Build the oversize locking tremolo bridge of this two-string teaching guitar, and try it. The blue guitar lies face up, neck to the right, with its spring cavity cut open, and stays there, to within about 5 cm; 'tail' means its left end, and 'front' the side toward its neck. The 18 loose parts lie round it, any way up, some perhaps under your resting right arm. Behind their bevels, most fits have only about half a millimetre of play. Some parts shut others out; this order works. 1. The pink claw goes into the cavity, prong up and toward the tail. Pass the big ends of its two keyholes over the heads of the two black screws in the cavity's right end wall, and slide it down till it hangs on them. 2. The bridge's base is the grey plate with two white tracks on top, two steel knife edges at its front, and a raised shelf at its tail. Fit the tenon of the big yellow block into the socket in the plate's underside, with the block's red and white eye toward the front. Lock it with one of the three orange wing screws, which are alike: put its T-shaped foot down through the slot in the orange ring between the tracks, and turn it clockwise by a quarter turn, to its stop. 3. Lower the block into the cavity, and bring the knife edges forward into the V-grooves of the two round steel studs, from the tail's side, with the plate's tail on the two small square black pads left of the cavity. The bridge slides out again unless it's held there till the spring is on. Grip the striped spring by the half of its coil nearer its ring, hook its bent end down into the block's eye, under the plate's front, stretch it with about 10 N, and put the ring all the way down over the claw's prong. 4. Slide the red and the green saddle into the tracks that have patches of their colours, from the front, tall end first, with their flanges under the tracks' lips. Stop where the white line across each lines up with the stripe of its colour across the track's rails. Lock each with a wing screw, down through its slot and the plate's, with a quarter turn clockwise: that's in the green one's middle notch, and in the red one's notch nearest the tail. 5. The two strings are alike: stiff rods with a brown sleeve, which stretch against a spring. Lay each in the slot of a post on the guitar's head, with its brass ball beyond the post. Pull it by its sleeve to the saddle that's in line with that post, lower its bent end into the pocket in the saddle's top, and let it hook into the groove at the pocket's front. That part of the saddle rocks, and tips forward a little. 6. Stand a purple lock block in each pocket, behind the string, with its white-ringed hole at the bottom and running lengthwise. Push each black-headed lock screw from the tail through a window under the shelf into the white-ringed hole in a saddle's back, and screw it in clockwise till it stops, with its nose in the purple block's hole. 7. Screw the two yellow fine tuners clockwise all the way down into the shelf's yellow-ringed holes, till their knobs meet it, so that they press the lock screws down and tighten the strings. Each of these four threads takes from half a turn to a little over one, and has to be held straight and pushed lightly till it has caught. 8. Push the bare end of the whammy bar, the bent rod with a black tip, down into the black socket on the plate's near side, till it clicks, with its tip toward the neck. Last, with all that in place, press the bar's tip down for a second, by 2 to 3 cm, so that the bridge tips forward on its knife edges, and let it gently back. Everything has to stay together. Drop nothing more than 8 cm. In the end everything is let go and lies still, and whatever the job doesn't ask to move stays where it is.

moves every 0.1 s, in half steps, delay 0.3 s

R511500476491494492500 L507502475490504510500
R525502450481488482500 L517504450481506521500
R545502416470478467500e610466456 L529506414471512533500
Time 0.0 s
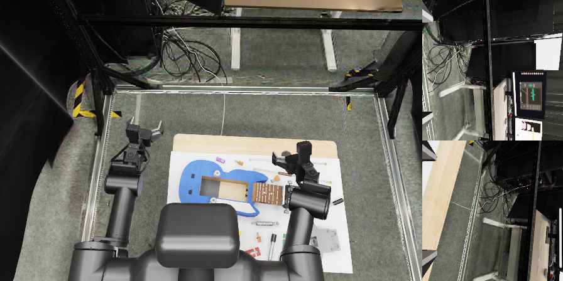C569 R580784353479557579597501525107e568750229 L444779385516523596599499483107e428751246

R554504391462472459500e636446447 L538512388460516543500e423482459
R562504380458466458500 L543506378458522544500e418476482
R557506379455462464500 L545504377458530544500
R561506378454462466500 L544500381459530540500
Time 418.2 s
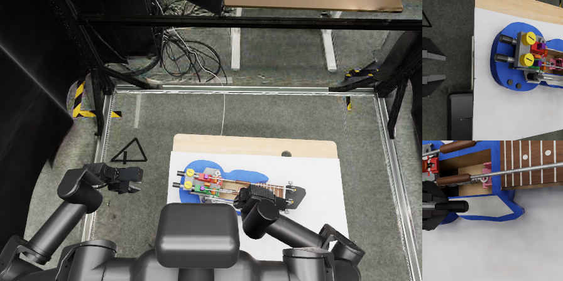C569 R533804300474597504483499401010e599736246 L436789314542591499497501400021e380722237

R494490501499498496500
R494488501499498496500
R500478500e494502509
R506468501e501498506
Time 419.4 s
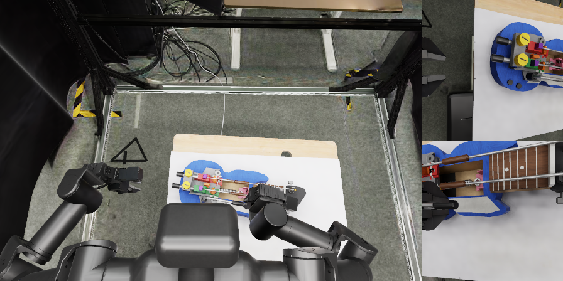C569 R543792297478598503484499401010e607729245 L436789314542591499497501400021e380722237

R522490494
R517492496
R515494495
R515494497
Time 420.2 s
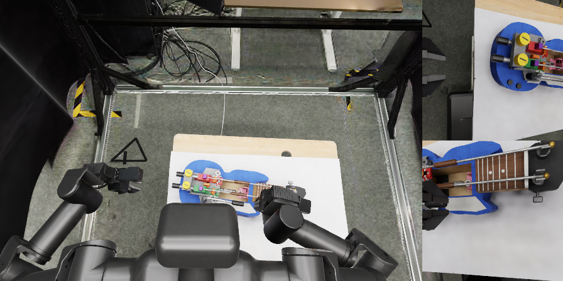C569 R552789295479598503483499401010e614723239 L436789314542591499497501400021e380722237

hold
hold
hold
R485506503
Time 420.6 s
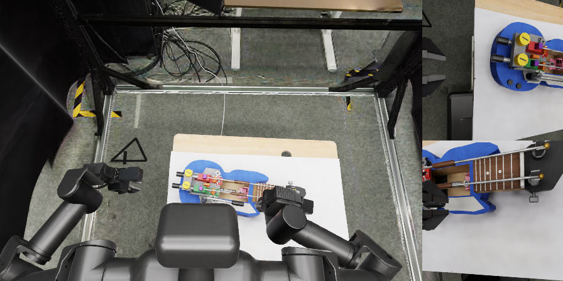C569 R553788295479598503483499401010e615722239 L436789314542591499497501400021e380722237

R468512507
R446520513500500500500
R435524519
R444520515
R445518517
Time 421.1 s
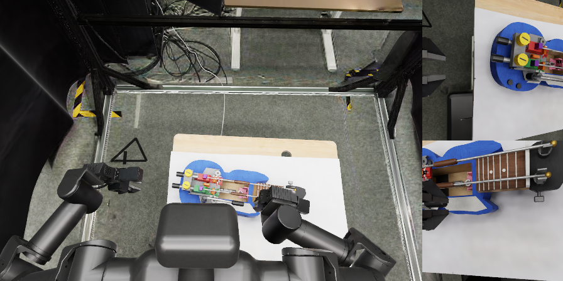C569 R548791296480598503483500401010e611726242 L436789314542591499497501400021e380722237

R441524518
R446518515
R467522509
R480532508
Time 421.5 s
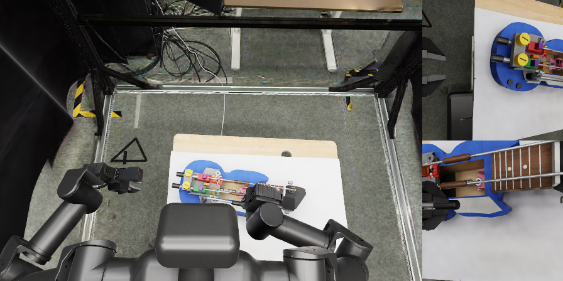C569 R538795299479598503483500401010e603732248 L436789314542591499497501400021e380722237

R489530502e479520481
R497520497e487516477
R504516493499502504500
R507514495499502506500
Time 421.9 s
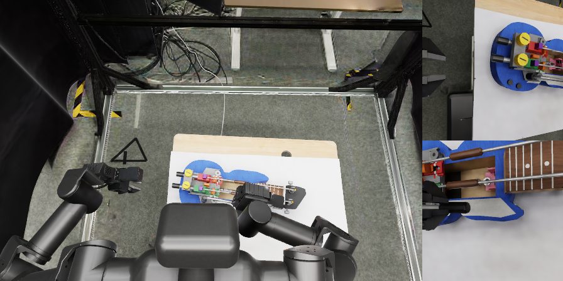C569 R531800301479598504484500401010e597736251 L436789314542591499497501400021e380722237

R510516490499502506500
R510518490499500506500
R511518488499500506500
R511518488497500505500
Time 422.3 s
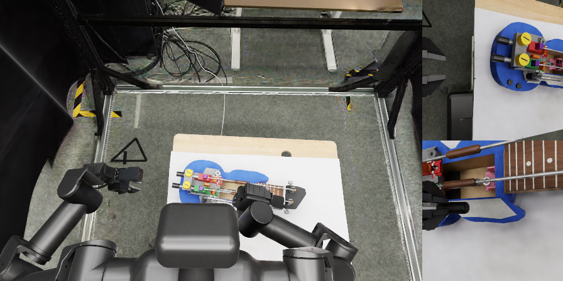C569 R532803301476597505483501402010e597738245 L436789314542591499497501400021e380722237

R511518488497500505500
R513520488499500506500
R510516490
R509516488498502502500
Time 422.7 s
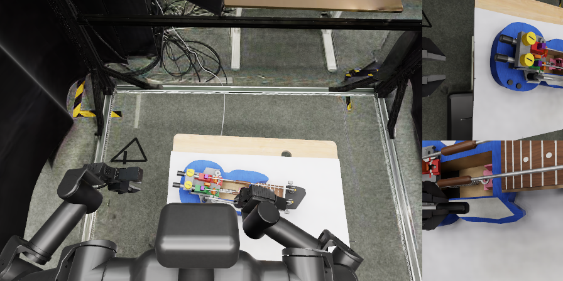C569 R533805301471595505483500401010e598737240 L436789314542591499497501400021e380722237

R508516490497502503500
R508514490
R506510491
R506508491
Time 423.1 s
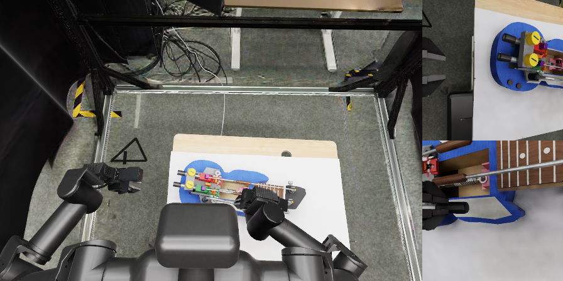C569 R534807301468594506483500401009e599737237 L436789314542591499497501400021e380722237

R504508493
R504508493
R504508493
R504508493
R504508493
R504506493
R504506493
R504506493
R504506493
R504506493
R504506493
R504506493
R504506493
R504506493
R504506493
R504506493
R504506493
R504506493
R504506493
R501502494
R499498496497500495500
R497496497497500493500
R494494499499500494500
R494494499499500496500
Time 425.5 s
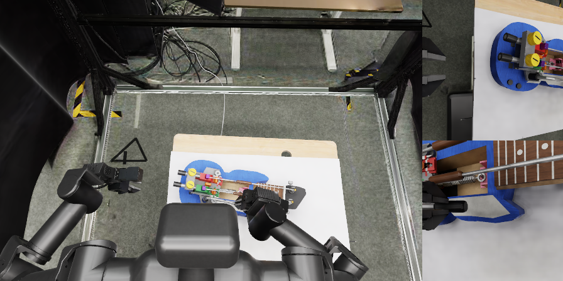C569 R535807300468595505483499401010e600737237 L436789314542591499497501400021e380722237

R494492499499500496500
R492492500499500494500
R492494500497500493500
R492494500
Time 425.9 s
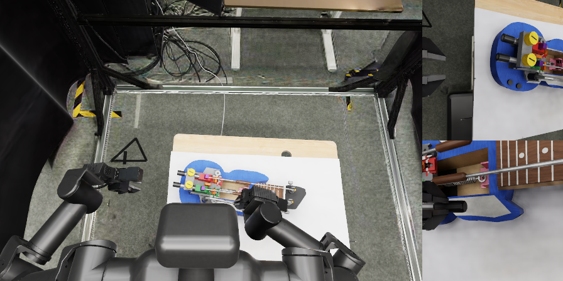C569 R534805300472596505483500401010e598737240 L436789314542591499497501400021e380722237

R492492500499500496500
R490492500
R490492500499498496500
R490490500499498496500
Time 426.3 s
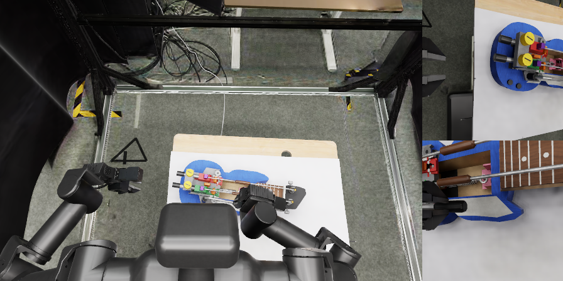C569 R533804300476597504482500402010e597738244 L436789314542591499497501400021e380722237

R490488500499500496500
R498478500
R504466499
R533464497502500498513
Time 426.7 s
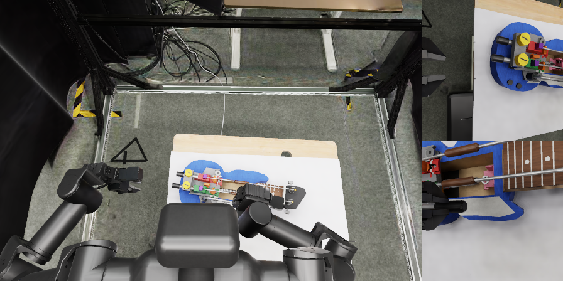C569 R531802300479598503482499402010e597738248 L436789314542591499497501400021e380722237

R555468491502498498513
R554476487500500500509
R548480488500500500514
R543480489500500500513
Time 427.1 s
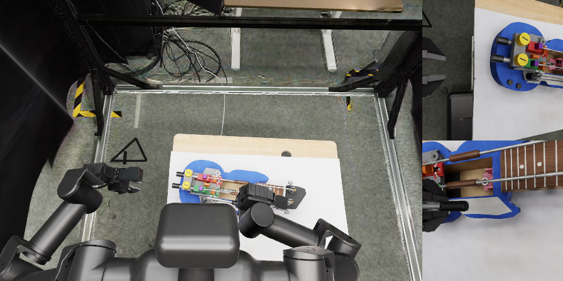C569 R537795299479598504483500401020e601734248 L436789314542591499497501400021e380722237

R541482490500502498508
R532486493
R524490493
R520492494500500500506
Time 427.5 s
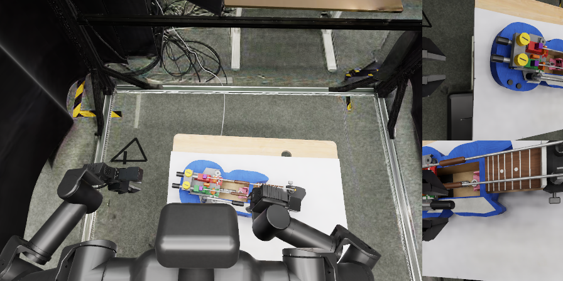C569 R546791297480598504483500402033e608729243 L436789314542591499497501400021e380722237

R517494496500500500506
R515494497500500500505
R513494497
R513494497
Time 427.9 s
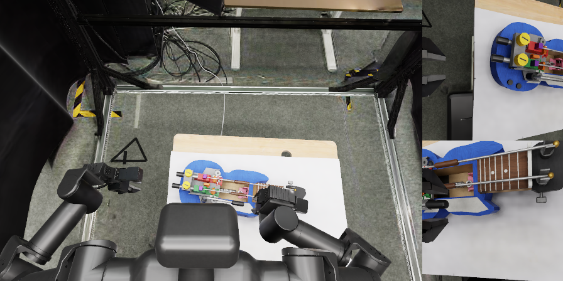C569 R549790296480598504483500402036e611726240 L436789314542591499497501400021e380722237

R513494495
R509496496
R504498499
hold
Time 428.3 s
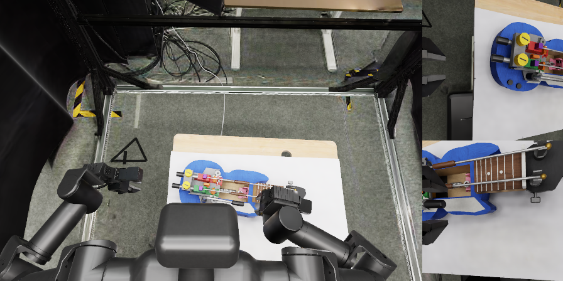C569 R552788295480598504483500402039e613724238 L436789314542591499497501400021e380722237

hold
hold
hold
hold
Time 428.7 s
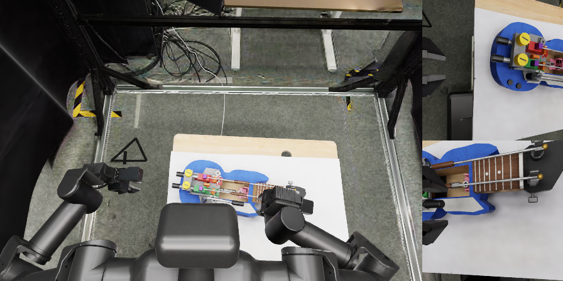C569 R553788295480598504483500402039e614723237 L436789314542591499497501400021e380722237

hold
hold
hold
hold
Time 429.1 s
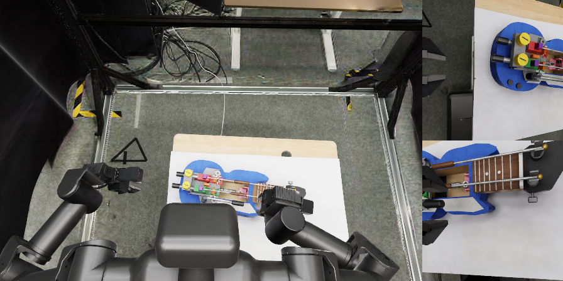C569 R553788295480598504483500402039e614723237 L436789314542591499497501400021e380722237

hold
hold
hold
hold
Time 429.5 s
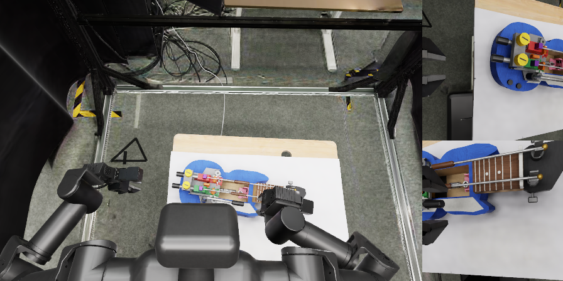C569 R553788295480598504483500402039e614723237 L436789314542591499497501400021e380722237

hold
hold
hold
hold
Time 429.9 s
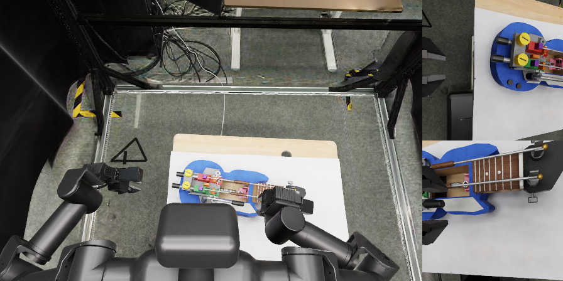C569 R553788295480598504483500402039e614723237 L436789314542591499497501400021e380722237

done
